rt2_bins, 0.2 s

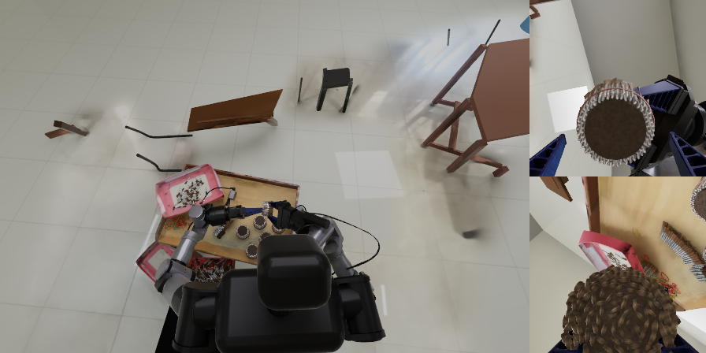R 371 1 235, 56 62 -55, -76 11 -64, 49. L 370 34 234, 13 -99 6, -21 4 98, 87. Camera 27 40 1240, 45 -3 -89, -5 -100 1

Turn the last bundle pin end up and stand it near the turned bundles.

0 128 128 128 128 128 128 160 130 111 129 130 129 121 80
